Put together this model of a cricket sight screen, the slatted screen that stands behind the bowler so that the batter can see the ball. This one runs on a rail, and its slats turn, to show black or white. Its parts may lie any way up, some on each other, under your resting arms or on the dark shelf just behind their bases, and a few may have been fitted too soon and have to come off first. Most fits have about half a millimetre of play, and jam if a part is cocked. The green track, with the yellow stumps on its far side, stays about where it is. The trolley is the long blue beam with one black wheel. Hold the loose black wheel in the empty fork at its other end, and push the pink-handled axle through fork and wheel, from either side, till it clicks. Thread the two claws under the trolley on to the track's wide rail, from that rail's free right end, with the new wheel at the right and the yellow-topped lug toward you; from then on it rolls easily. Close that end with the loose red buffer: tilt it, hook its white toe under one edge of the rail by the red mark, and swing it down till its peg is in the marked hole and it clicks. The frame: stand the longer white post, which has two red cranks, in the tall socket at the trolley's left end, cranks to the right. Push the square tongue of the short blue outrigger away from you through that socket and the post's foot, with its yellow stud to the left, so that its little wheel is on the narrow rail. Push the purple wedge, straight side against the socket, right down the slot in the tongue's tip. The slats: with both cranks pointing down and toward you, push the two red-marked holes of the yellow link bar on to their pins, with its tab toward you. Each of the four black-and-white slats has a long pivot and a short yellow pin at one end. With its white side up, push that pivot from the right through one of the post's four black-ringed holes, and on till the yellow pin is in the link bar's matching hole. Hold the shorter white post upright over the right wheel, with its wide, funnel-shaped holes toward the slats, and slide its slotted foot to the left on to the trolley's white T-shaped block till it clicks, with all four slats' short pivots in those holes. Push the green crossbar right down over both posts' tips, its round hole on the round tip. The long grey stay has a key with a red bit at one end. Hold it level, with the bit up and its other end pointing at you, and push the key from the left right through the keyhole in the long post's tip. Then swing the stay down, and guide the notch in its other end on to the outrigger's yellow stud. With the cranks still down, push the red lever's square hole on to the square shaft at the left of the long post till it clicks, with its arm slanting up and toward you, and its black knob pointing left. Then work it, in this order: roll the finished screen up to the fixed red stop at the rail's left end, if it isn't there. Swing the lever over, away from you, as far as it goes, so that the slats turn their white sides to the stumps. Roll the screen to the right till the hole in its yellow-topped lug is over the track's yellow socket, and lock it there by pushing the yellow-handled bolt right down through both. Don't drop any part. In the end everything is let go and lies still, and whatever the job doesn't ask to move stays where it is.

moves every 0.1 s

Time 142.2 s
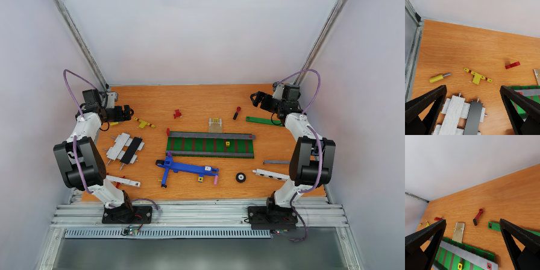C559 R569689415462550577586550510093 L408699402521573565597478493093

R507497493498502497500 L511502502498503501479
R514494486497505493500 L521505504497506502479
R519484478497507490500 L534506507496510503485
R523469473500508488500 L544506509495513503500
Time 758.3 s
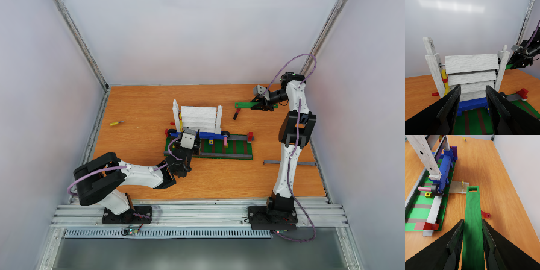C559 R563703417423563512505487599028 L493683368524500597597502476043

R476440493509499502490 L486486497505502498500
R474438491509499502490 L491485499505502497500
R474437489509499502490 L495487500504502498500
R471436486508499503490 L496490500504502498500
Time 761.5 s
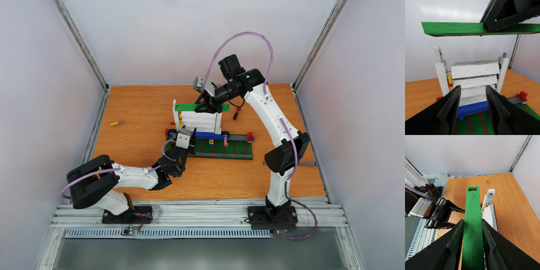C559 R495658377420561500504506600028 L489679367526495596596502474043

R488499519503500505490
R492493521504500505490
R495487517505499506490
R496484519506499506490
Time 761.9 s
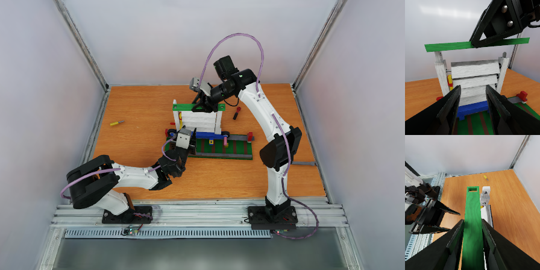C559 R493663382421562499505508600028 L489679368526495596596502474043

R498482517505499506490
R499480516506499506490
R499481514505498506490
R499482511505498506490
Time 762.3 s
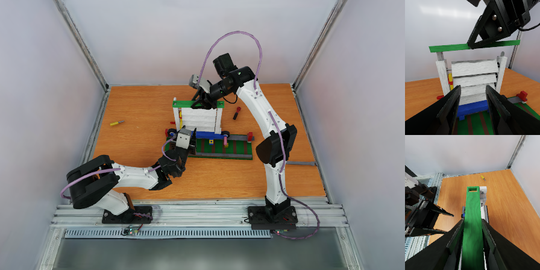C559 R492663386421561500506508599028 L489679368526495596596502474043

R499481510506497506490
R499481511507498506490
R499480513507498507490
R500481514508499507490
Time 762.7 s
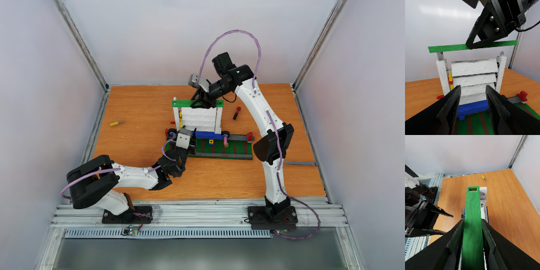C559 R491664387421561498505510599028 L489679368526495596596502474043

R500480513508499507490
R501480512509499506490
R501480513509499506490
R501480512509499506490
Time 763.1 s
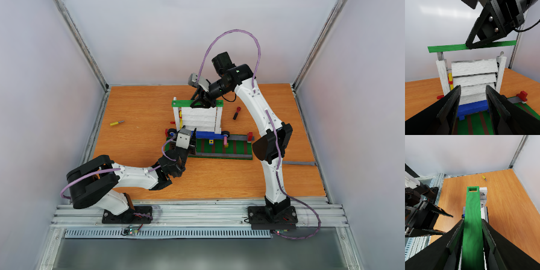C559 R491664387421561497504510599028 L489679368526495596596502474043

R501480512509500506490
R501481511509500506490
R501482511508500506490
R501483510508501505490
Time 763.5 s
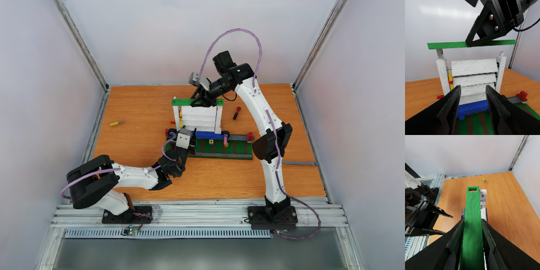C559 R491661388419559498503507600028 L489679368526495596596502474043

R500486509507501504490
R500495504503501501490
R497503490497499498490
R495505484494498497490
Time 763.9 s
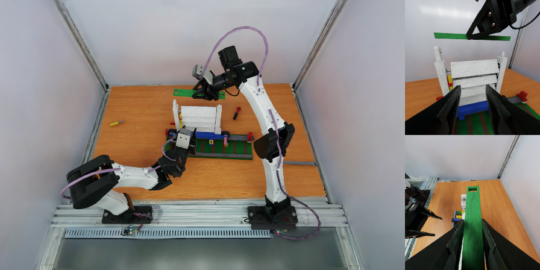C559 R493658395417555506506498600028 L489679368526495596596502474043

R496505484494498497490
R498505486495498498490
R501504491496499498490
R502503495497500499490
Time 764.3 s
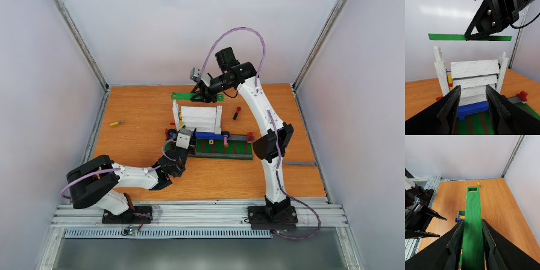C559 R491658392417556503504501600028 L489679368526495596596502474043

R503502497
R502501498
hold
hold
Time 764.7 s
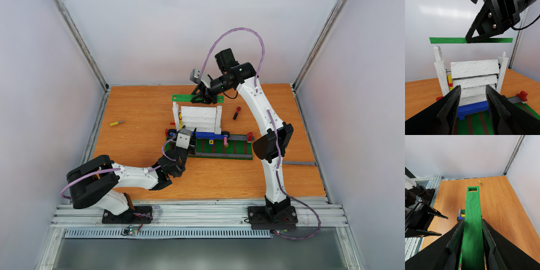C559 R492660391418557501504504600028 L489679368526495596596502474043

R501495500
R501494500
R500495501
R500496501
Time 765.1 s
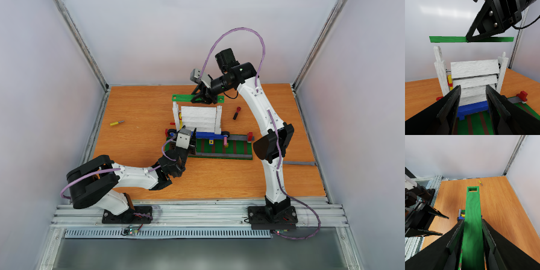C559 R492660390418557502504503600028 L489679368526495596596502474043

R500498501
R500498502
R500498502
R498499501
R495500499501499501490
R495500499
R496502498
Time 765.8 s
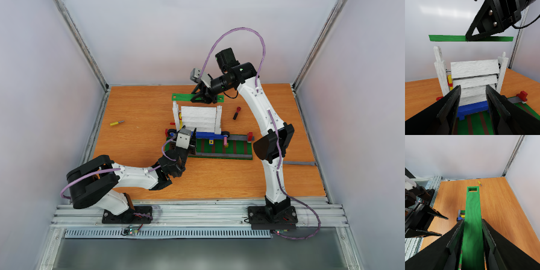C559 R492659391418557503505502600028 L489679368526495596596502474043

R496505496
R495506495
R495504496
R495503497
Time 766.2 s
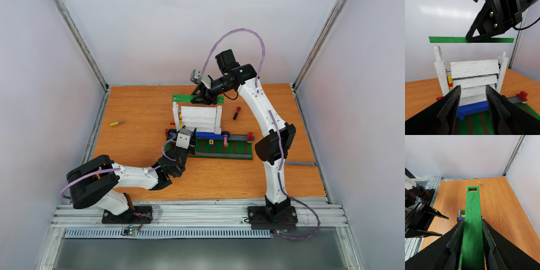C559 R492660390417556503505502600028 L489679368526495596596502474043

R495503498
R496503498
R496503498
R496503497
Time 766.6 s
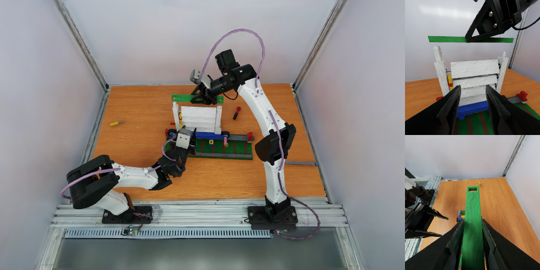C559 R491660390417556503504502600028 L489679368526495596596502474043

R497503498
R498503498
R499502499
hold
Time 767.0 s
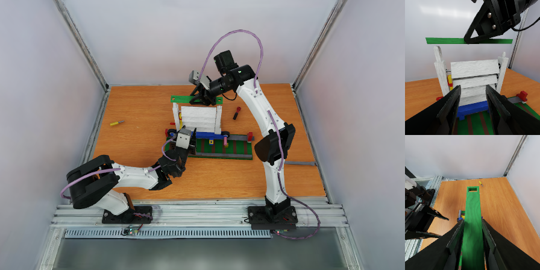C559 R491661390417556502504502600028 L489679368526495596596502474043

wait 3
R502500502
R503501504
R503503504
R503505503
R503507503
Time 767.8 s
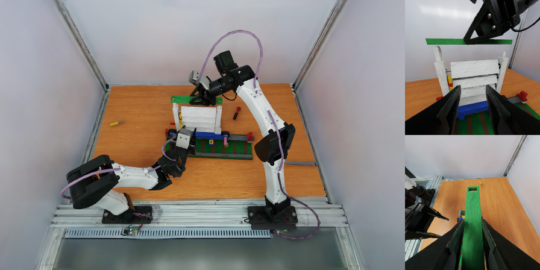C559 R490661389418557501504503600028 L489679368526495596596502474043

R503509503
R503508503
R503507503
R503506503
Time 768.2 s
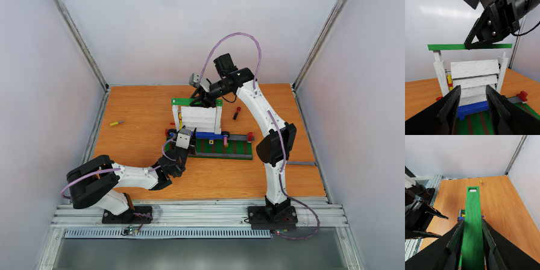C559 R491664389418557501504503600028 L489679368526495596596502474043

R503504504
R502501504
R503499503
R503499503
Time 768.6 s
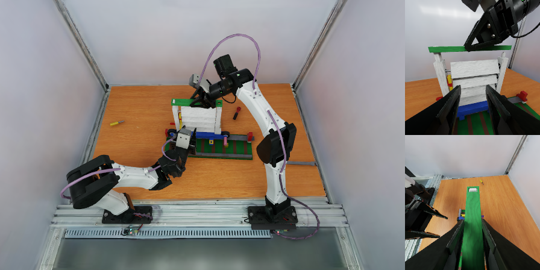C559 R491665389418557501504503600028 L489679368526495596596502474043

R503499503
R501499501
R501499501
hold
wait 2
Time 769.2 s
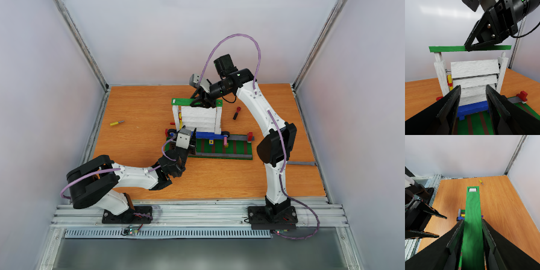C559 R491665390418557502504503600028 L489679368526495596596502474043

R499501500
R498502499
R498504499
R498507499
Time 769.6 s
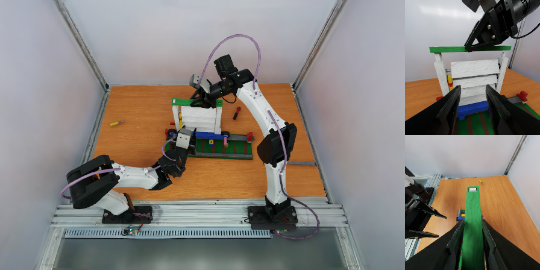C559 R491665390418557502504502600028 L489679368526495596596502474043

R497508499
R497509500
R497508500
R498508500
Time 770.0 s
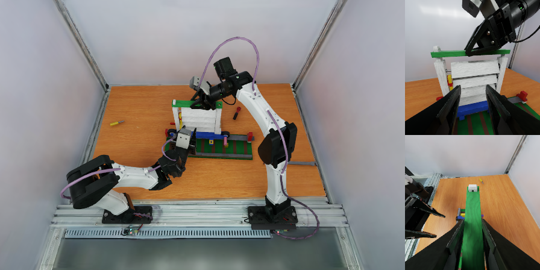C559 R491668390418557502504503600028 L489679368526495596596502474043

R498508500
R498509500
R497509500
R498510499
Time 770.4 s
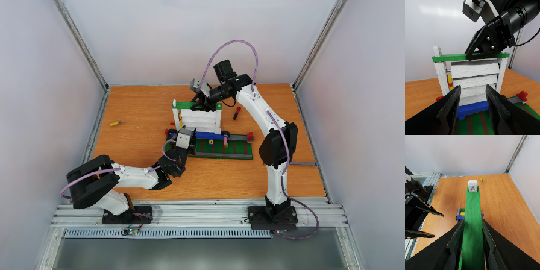C559 R491670389418557502504502600028 L489679368526495596596502474043

R498507499
R498505499
R497505500
R497505500
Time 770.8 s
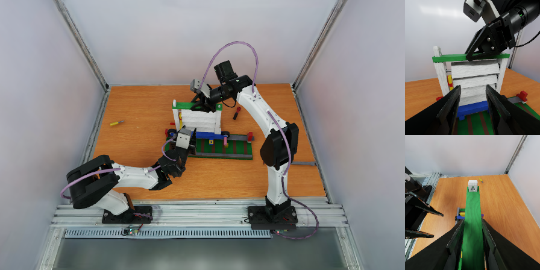C559 R491670389417556502504501600028 L489679368526495596596502474043

R498506500
R498506500
R499506500
R499506500
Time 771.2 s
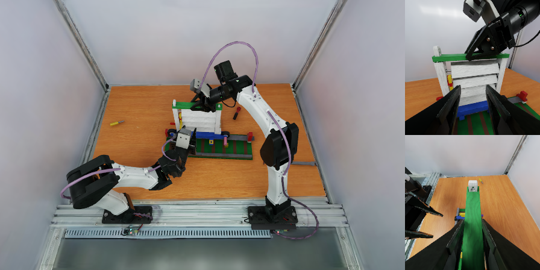C559 R491670389417556503504500600028 L489679368526495596596502474043

R500506500
R500506500
R500506500
R500506500
R499506500
R500505500
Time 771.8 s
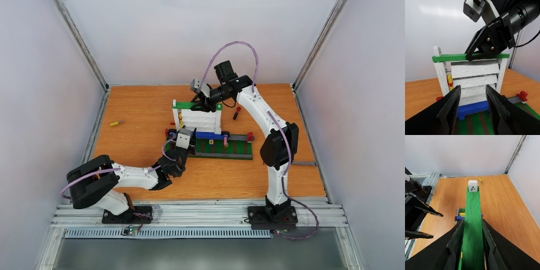C559 R491670389417556503504501600028 L489679368526495596596502474043

R500505500
R500506500498500498490
R500506499497500498490
R500506499497500497490
R500505500497500497490
R499505501497500497490
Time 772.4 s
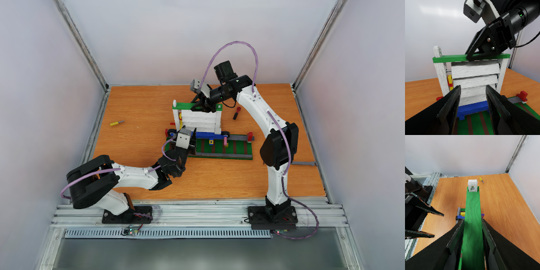C559 R491671389417556502504503600028 L489679368526495596596502474043

R499505501498500497490
R500504500498500497490
R500504500498500497490
R500504500498500497490
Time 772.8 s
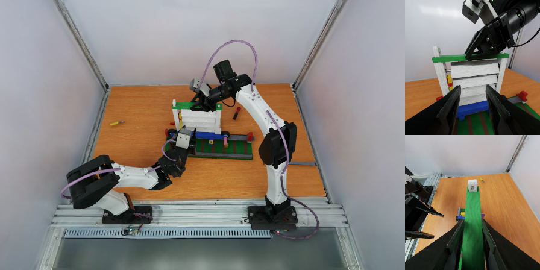C559 R491671390418557501504504600028 L489679368526495596596502474043

R501504499
R501504499
R501504500
R500503500
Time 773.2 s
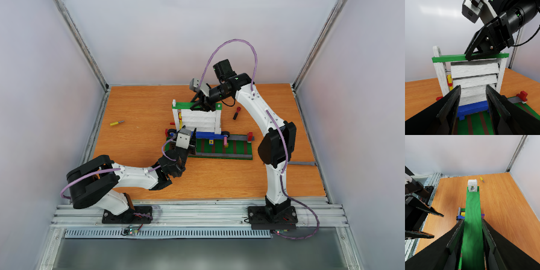C559 R491670390418557500503504600028 L489679368526495596596502474043

R500503500
R500503500
R500503500
R500503500
R500503500
R500503500
R500503500
R500503500
R500503500
R500502500500500500514
R500501500500500500514
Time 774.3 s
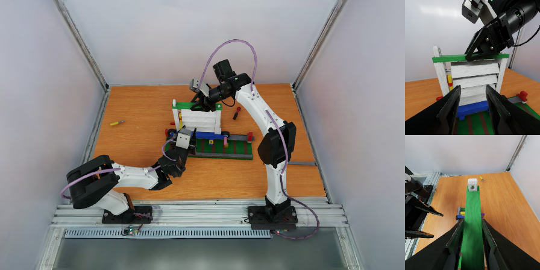C559 R491672389419559500504505600035 L489679368526495596596502474043

R500500500500500500512
R500491501501500504500
R508485497499500503500
R515480493497500502500
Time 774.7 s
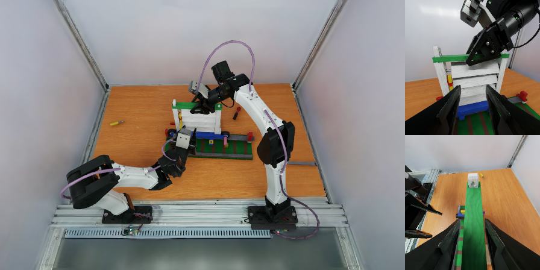C559 R491673389420561500504505600041 L489679368526495596596502474043

R520472493497501502500
R522463496498503503500
R524460504497508504500
R523458509497512504500
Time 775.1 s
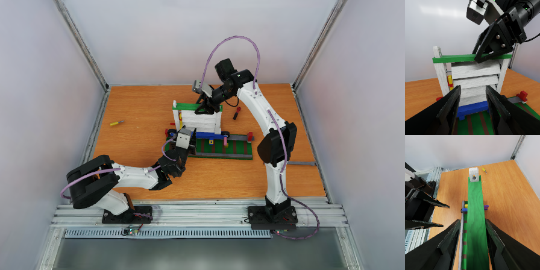C559 R497671387424565498508512599041 L489679368526495596596502474043

R525462511494517503500
R526468512491521503500
R529472512489524502500
R531473513489525503500
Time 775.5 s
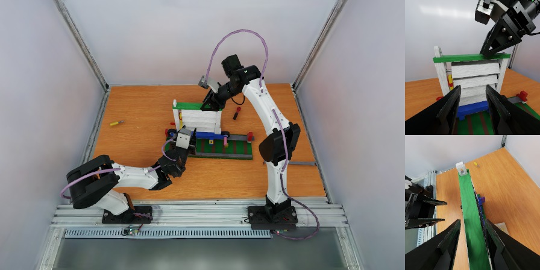C559 R504670389429570503526522594041 L489679368526495596596502474043

R532470512491526503500
R531467511492527504500
R532465510494528503500
R536466509493530502500
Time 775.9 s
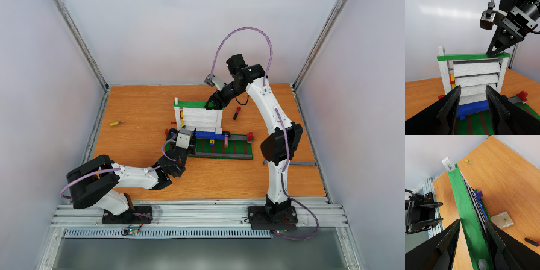C559 R508671391431572505541533585043 L489679368526495596596502474043

R544467510492533501500
R552468511491538500500
R559470513491541498500
R559473511491540498500
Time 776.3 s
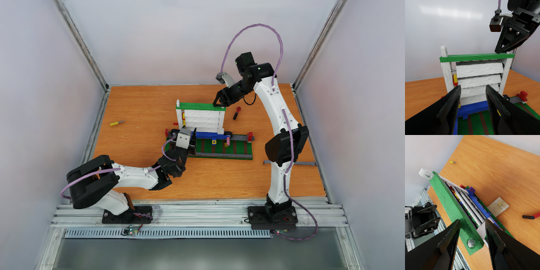C559 R521670393440579515566539564042 L489679368526495596596502474043

R544475506493534501500
R533476502494530504500
R533477500495530504500
R536478501495531503500
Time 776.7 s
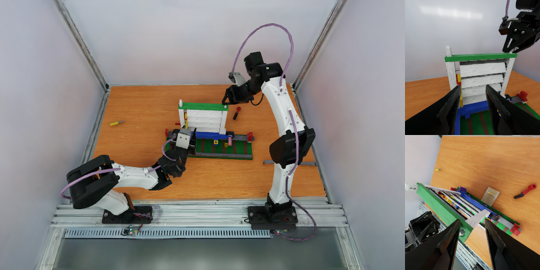C559 R529671393447583520582543539042 L489679368526495596596502474043

R538480501495532503500
R538481502496532503500
R537483500496532503500
R538485500496532502500
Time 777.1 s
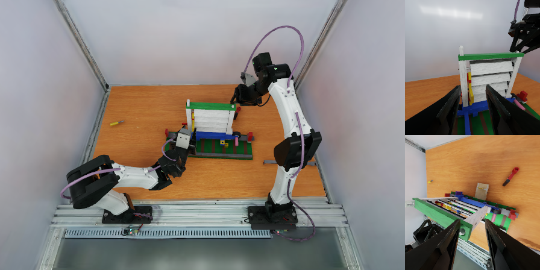C559 R538671392455586524589544512042 L489679368526495596596502474043

R538488500496532502500
R538490499496533501500
R539493497496533501500
R541496497495534500500
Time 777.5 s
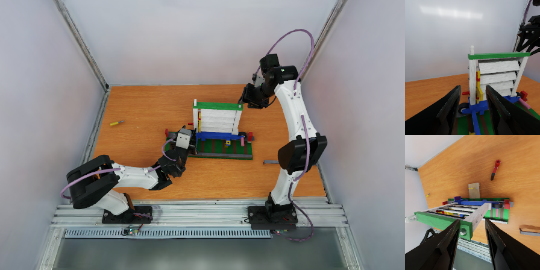C559 R546671391461588528589544486042 L489679368526495596596502474043

R542499497495534499500
R544503497494534498500
R545507495494535497500
R552510492492537496500
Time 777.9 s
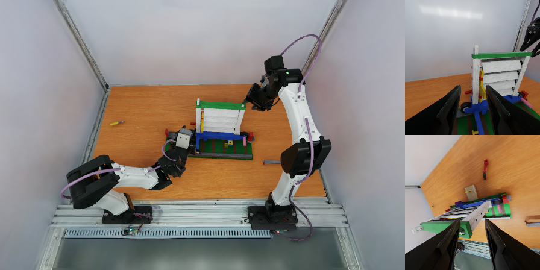C559 R550671390465588532581546464042 L489679368526495596596502474043

R558515488491539494500
R562519486489540492500
R560523484488540492500
R542506490497535497500
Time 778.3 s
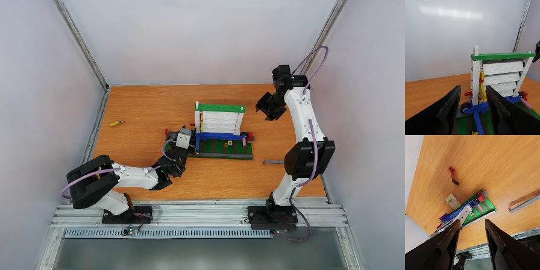C559 R566682385484596522568526431042 L489679368526495596596502474043

R532499491502533500500
R531497490505533500500
R531496491507533500500
R528496495509530500500
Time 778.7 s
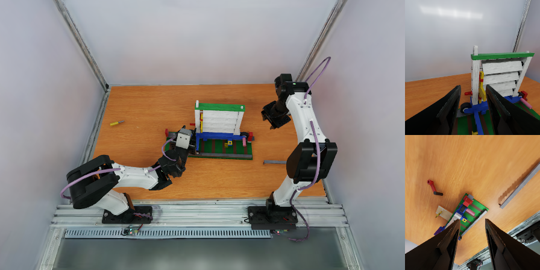C559 R574689378494599514549515414042 L489679368526495596596502474043

R522494499510526500500
R518494502511522501500
R515492504512518501500
R513490505512516501500
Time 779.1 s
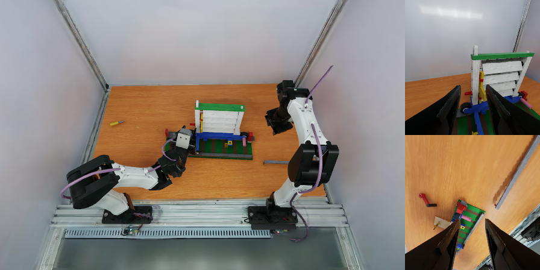C559 R578694375499599512536512407042 L489679368526495596596502474043

R511488506513514501500
R510487508513512501500
R509487507512511501500
R509486507512511501500
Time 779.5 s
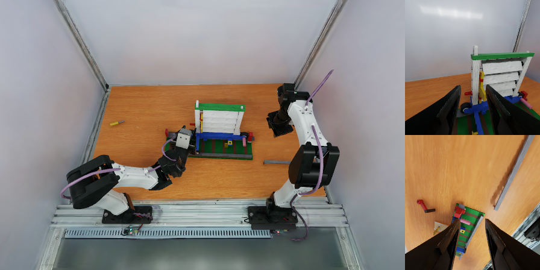C559 R580696373501599511529510405042 L489679368526495596596502474043

R509487507512511501500
R508486507512510501500
R507484509512508502500
R506482511513507502500
